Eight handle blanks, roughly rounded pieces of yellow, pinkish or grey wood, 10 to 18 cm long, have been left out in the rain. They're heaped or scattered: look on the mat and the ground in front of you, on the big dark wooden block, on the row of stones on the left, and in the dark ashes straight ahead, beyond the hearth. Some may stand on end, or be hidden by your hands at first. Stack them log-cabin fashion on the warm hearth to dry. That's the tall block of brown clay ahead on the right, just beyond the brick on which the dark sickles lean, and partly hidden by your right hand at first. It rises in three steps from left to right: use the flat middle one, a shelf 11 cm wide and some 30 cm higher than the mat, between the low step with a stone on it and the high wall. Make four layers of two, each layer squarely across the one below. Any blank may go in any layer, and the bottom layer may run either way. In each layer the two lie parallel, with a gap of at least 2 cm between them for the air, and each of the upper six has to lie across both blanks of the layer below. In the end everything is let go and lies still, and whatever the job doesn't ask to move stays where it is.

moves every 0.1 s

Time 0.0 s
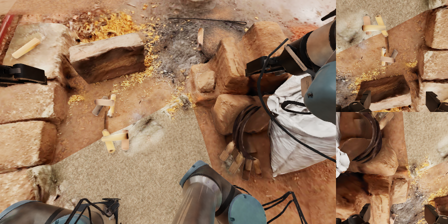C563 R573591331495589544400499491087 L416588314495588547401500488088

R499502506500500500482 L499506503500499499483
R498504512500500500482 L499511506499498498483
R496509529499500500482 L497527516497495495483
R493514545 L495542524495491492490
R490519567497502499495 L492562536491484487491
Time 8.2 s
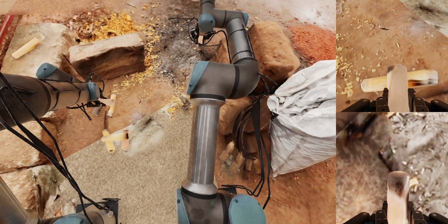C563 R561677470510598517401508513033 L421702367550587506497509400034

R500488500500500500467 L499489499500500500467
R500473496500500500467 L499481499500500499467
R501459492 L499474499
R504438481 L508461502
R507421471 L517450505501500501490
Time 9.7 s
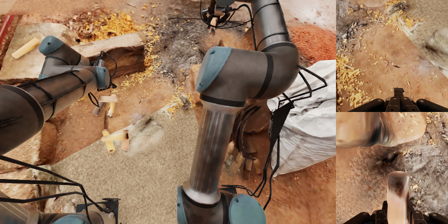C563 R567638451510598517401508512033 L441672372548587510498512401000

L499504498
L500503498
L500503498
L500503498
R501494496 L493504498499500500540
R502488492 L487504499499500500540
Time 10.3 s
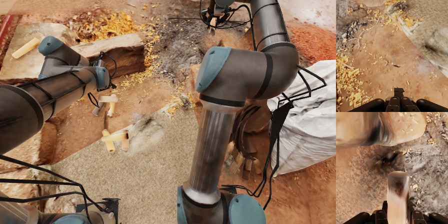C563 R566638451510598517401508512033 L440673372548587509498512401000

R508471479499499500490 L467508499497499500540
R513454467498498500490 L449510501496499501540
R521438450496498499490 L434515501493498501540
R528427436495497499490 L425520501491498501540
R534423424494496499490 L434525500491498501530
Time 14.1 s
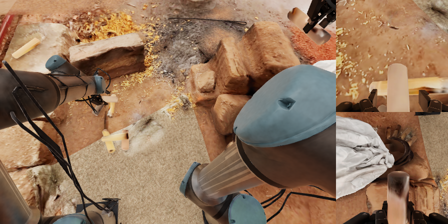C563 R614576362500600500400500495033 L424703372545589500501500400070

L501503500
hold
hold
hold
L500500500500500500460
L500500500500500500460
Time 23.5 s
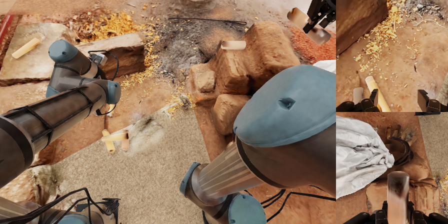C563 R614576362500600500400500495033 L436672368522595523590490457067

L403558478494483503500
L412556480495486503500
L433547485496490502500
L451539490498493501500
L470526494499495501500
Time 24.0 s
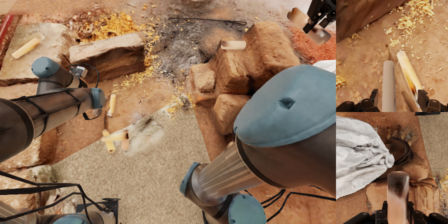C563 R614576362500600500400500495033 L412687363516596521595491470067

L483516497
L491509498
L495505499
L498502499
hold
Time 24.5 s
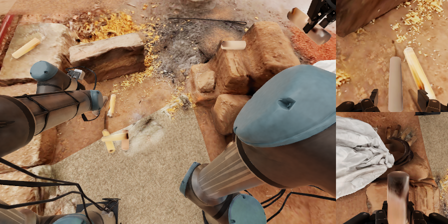C563 R614576362500600500400500495033 L409690362515597521596491472067

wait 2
L500505501
L501510502
L503524504501500499500
L505537507502500499500
L508547509
L509553511
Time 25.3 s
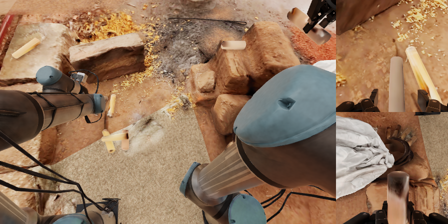C563 R614576362500600500400500495033 L409698363515596523596491472067

L509547510
L508540509
L506530507
L504522506
L503514504
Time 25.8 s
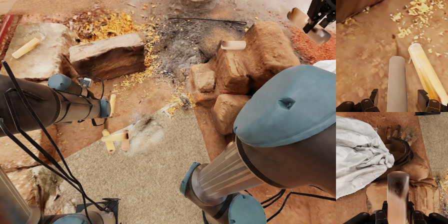C563 R614576362500600500400500495033 L411709366516596523596491472067

L502509503
L501505502
L501502502
hold
hold
hold
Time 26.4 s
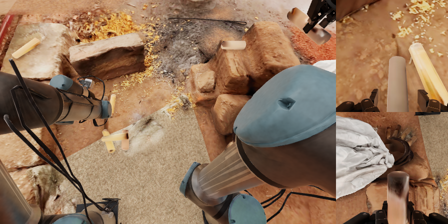C563 R614576362500600500400500495033 L412711366516596523596491472067

L500500501501500500460
L500500501501500500460
L500500501501500500460
L500500500
L500500499500500500460
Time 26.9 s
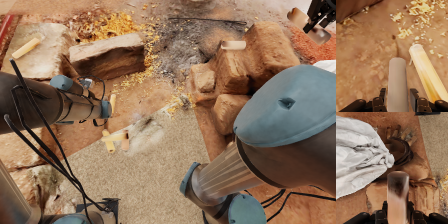C563 R614576362500600500400500495033 L412711367516596524596491472037

L500500499500500500460
L500494499499500500469
L500489499499500500469
L500479498499500500469
L501470499
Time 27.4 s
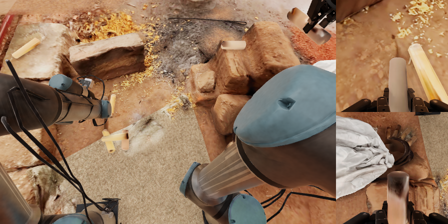C563 R614576362500600500400500495033 L412709366516596523596491472031

L511455499501502500490
L522442499501504501490
L542429501501508501490
L558420502501511502490
L574417504501515502490
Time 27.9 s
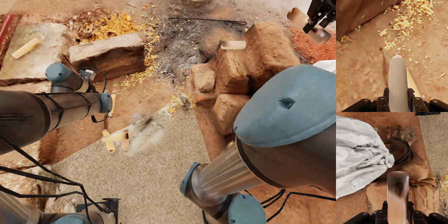C563 R614576362500600500400500495033 L420692366516596523594492467031

L585417506501518502490
L593420508502520502490
L598423509502522502490
L603427510502525502490
L605430510502526502490
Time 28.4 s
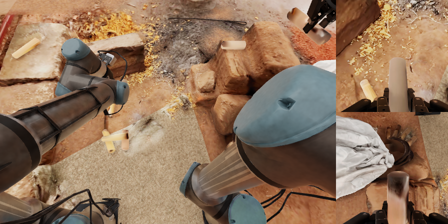C563 R614576362500600500400500495033 L445671369519596521586494450031

L608433510502528502490
L610436510502529502490
L611439511502529501490
L612441511502530500490
L614443511502530499490
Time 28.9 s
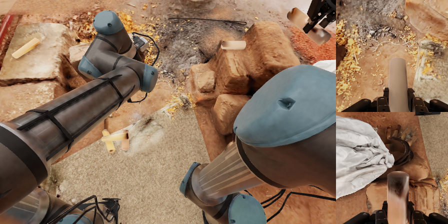C563 R614576362500600500400500495033 L478652373522596517568497427031

L615446511502530499490
L616448511502530498490
L616450511502530498490
L617452511502529497490
L617454511502528496490
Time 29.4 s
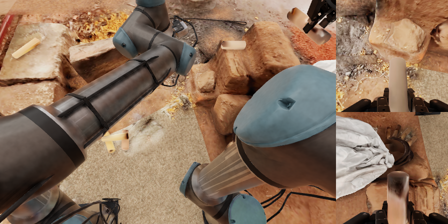C563 R614576362500600500400500495033 L516635377529595510539498408031

L618456512502526496490
L619458512502525496490
L619460512502522496490
L620463512502521496490
L612469511501517496490
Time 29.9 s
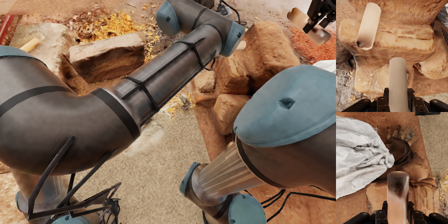C563 R614576362500600500400500495033 L552622381535594504515499401031

L604474510501514496490
L582484507501510497490
L562492505501507498490
L540497503500505499490
L523500501500503499490
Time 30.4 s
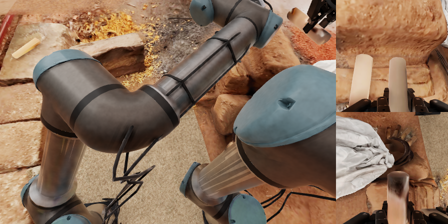C563 R614576362500600500400500495033 L575618384538593502505500400032

L512500501
L506500500
L503500500
hold
hold
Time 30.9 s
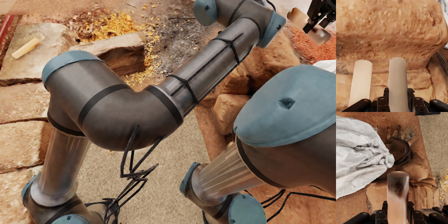C563 R614576362500600500400500495033 L578618384538592501504500400032

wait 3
L500507499
L500514499
L500522499500499500490
L500526499
L500523499
L499518499
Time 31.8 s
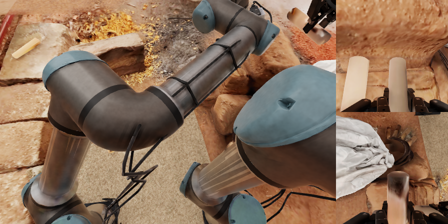C563 R614576362500600500400500495033 L578625384538592501504499400032

L499511500
L499506500
hold
hold
hold
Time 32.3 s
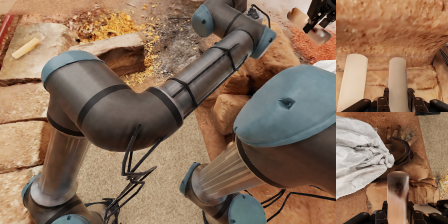C563 R614576362500600500400500495033 L578627384539592501504499400032

L499500500500499500514
L499500500500499500511
L499499500500499500511
L499499500500500500511
L497494500500500500511
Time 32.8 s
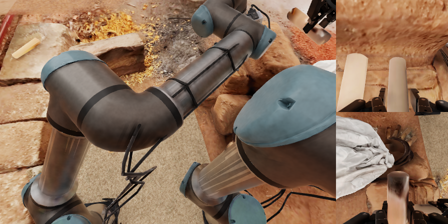C563 R614576362500600500400500495033 L578627384539592501505499400043

L494488500
L487475500
L481464500
R496503503 L463459499502504500500
R492506507 L447459498503507501500
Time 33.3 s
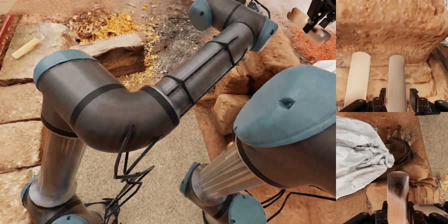C563 R614577362500600500400500495033 L574620383538592501503499400042

R481514517503500498490 L425464496505513502500
R472522527505500497490 L407471494506517503500
R458535539510500494490 L394478492508522503500
R447544547514500491490 L386483491509526504500
R441554552517500489490 L382487491510530504500
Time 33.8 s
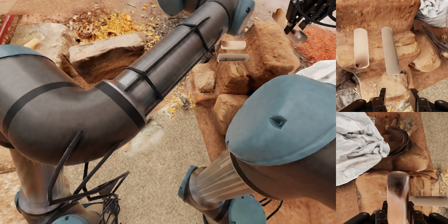C563 R607583370503600505400503495033 L550612382536593500487505401042

R438562553519500488490 L380490490510533505500
R445564546518500490490 L379491490511537505500
R453564538516500491490 L379493490511539506500
R467553526512500494490 L378494491512541506500
R479543516508500496490 L378495491512543506500
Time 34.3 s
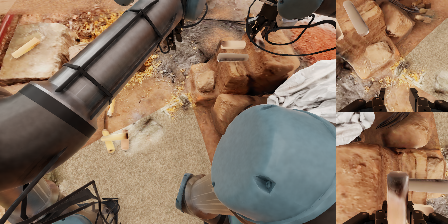C563 R590603385514596524401515497033 L511610380530595498448514416042

R488528508505500497490 L378495491511544507500
R494517504503500498490 L378495491511546507500
R497508502 L378495491511546507500
R499503501 L378496492510547507500
L378496492510547507500
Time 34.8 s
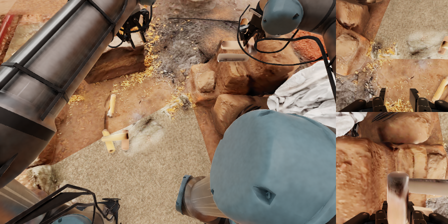C563 R588609386516595527402517497033 L474609377522598497414517452042

L378497492509547508500
L378497492508546508500
L378497492508545508500
L378497492507544508500
L378496493506542508500
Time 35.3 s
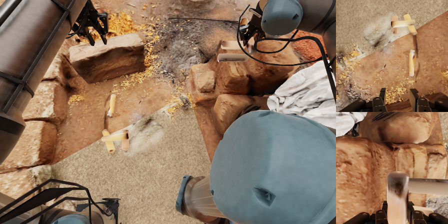C563 R588609386516595527402518497033 L438608375512599497401512499042

L378495493505540508500
L378496493505538507500
L378498494504535507500
L379498494503532506500
L388498494502526506500
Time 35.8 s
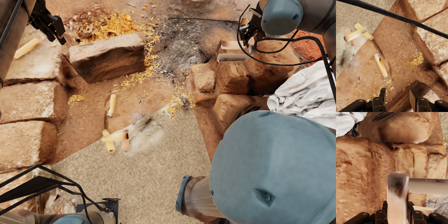C563 R588609386516595527402518497033 L401607374504600499407504537042

L398499495501521505500
L419499495501515504500
L438499496501511503500
L460500497500507502500
L476500498500504501500
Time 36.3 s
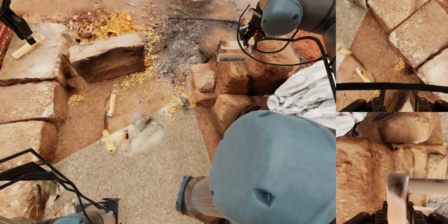C563 R588609386516595527402518497033 L378607372500600500414500552042

L487500499
L493500499
L496500500
L497500500
hold
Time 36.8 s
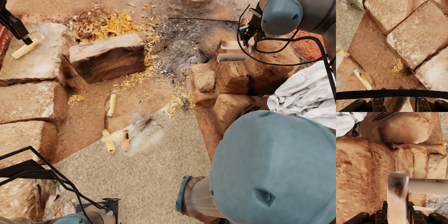C563 R588609386516595527402518497033 L376607372500600500415500553042

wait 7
R499505499
R499510499
R499519499
R499526498501499500490
R499526498
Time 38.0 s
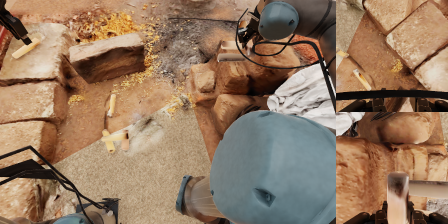C563 R588612386516595527402518497033 L376607372500600500415500553042

R499524499
R500518499
R500514499
R500509499
R500506499
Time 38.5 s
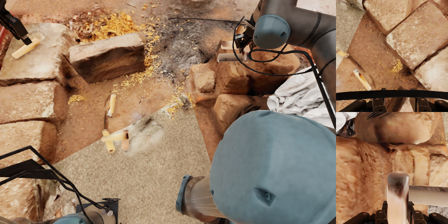C563 R587618386516595528402518497033 L376607372500600500415500553042

R500504500
R500502500
hold
hold
hold
R500501499500500500514
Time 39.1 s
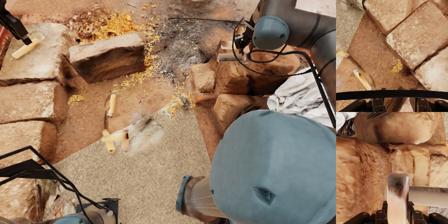C563 R587618386516595528402518497033 L376607372500600500415500553042

R500501499500500500511
R500500499500500500511
R500500499500500500511
R499494498500500500510
R498488496
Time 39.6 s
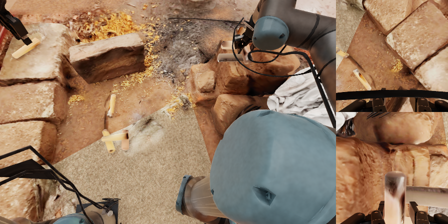C563 R587618386516595528402518497043 L376607372500600500415500553042

R495477492
R492466490
R477466487499500501500
R463468485
R439481484498500502519
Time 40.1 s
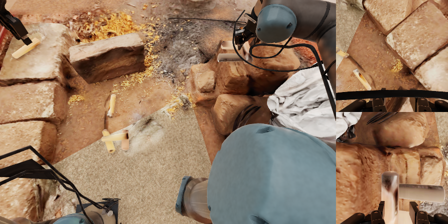C563 R583610383515595527401517497044 L376607372500600500415500553042

R419493484497500502519
R404508486496500502519
R395520487495500503519
R391531488494500503506
R390541489493500504500
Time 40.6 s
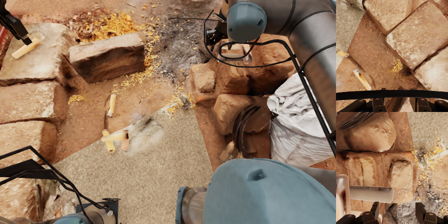C563 R558612379513596524401514496063 L376607372500600500415500553042

R390547489493500504500
R391551490492500504500
R391554490492500504500
R392555490491500504500
R393556491491500504500
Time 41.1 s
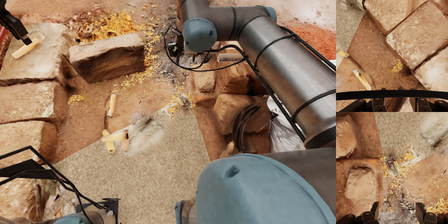C563 R525627377509598516401510495063 L376607372500600500415500553042

R393557491491500504500
R394559490491500504500
R395560490491500504500
R395561490491500504500
R396562491491500503500
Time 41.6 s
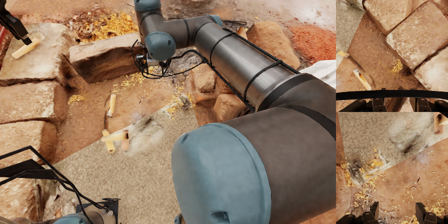C563 R490646374504600506400504494063 L376607372500600500415500553042

R396563490491500503500
R397564490491500503500
R397565490492500502500
R398566490492500502500
R399567490493500501500
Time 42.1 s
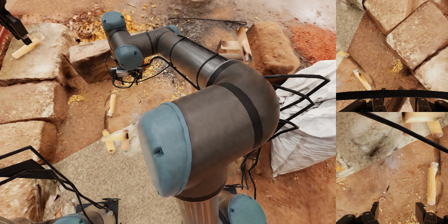C563 R459665371501600497400501494063 L376607372500600500415500553042

R401569489494500501500
R410566490496500501500
R419562490
R438551492
R455541494
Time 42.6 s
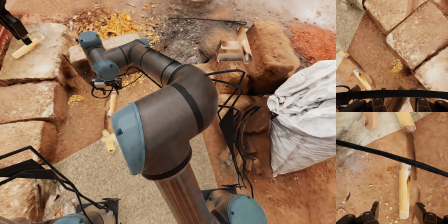C563 R433684369500600493400500494063 L376607372500600500415500553042

R472528496
R484517498
R492509499
R496504499
R498502499
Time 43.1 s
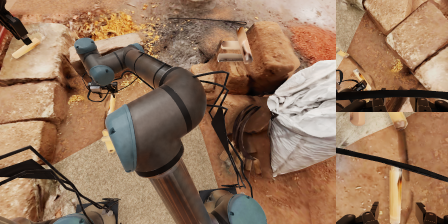C563 R428689368500600493400500494063 L376607372500600500415500553042

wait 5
R500506500
R500511500
R500525499502500500500
R500538498504500500500
R500548498504500500500
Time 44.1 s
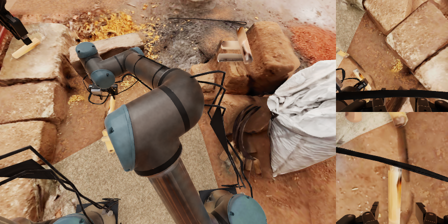C563 R428693368500600493400500494063 L376607372500600500415500553042

R500555498503500500500
R500549498
R501542499
R501531499
R501523499
